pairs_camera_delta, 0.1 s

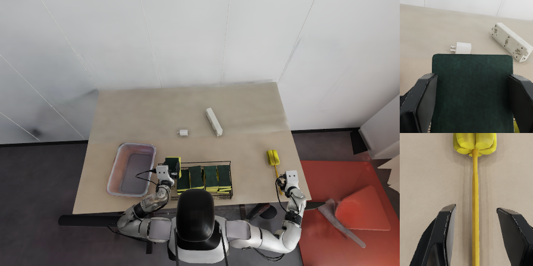R 406 232 1060, -5 -25 97, 100 -9 3, 36. L -130 140 1007, 13 -72 69, 98 -1 -20, 55. Camera 1110, -2 -50 -86

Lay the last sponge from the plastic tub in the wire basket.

R: position x=+0 y=+0 z=+0 rotation rx=+0.1 ry=+0.0 rz=+0.1 grip=-1 | L: position x=+5 y=+3 z=+0 rotation rx=-0.6 ry=-0.2 rz=-1.5 grip=-16
